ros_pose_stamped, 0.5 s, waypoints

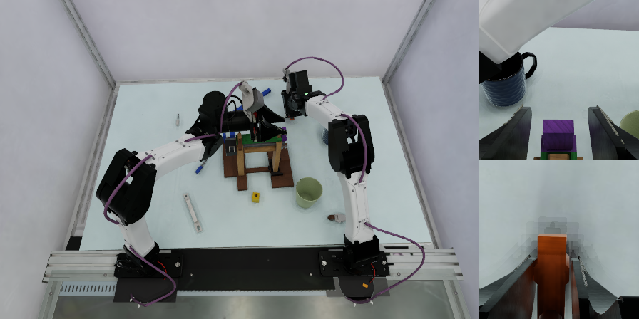R 566 -164 22, 64 13 -76, 20 -98 0, 20. L 325 -93 269, 7 -100 4, -100 -7 0, 36. Camera -185 7 961, 50 2 -87, 0 -100 -3
right_pose: {position: {x: 0.5657, y: -0.1636, z: 0.0224}, orientation: {x: -0.934, y: -0.093, z: -0.344, w: 0.035}}
right_gripper: {position: 0.0197}
left_pose: {position: {x: 0.3251, y: -0.0926, z: 0.2695}, orientation: {x: 0.507, y: -0.472, z: 0.527, w: 0.494}}
left_gripper: {position: 0.0359}

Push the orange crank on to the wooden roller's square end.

right_pose: {position: {x: 0.5636, y: -0.1647, z: 0.0589}, orientation: {x: -0.934, y: -0.087, z: -0.343, w: 0.041}}
right_gripper: {position: 0.0006}
left_gripper: {position: 0.0363}
